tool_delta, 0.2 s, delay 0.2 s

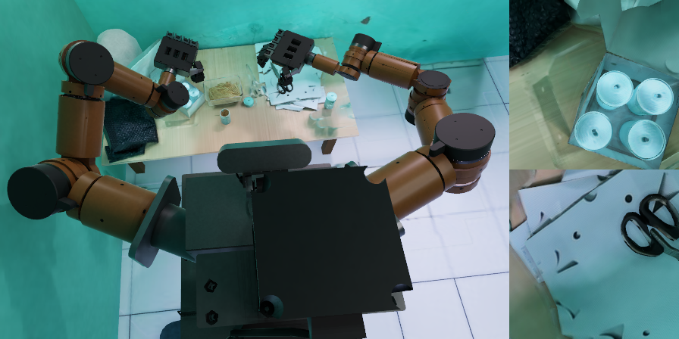R 72 1095 889, -2 100 5, 40 6 -92, 85, tips -93 -66 155, -129 -155 151, -104 -174 150, -37 -90 42, -19 -109 34. L -270 1064 883, -4 100 8, -42 -9 91, 68, tips -95 70 152, -115 141 155, -91 160 152, -37 91 41, -19 109 33. Camera 1224, -1 92 39, 100 2 0

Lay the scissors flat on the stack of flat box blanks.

R497499498500499500499t500500500i500500500m500500500r500500500l500500500 L500500500500500500499t500500500i500500500m500501500r500500500l500500501
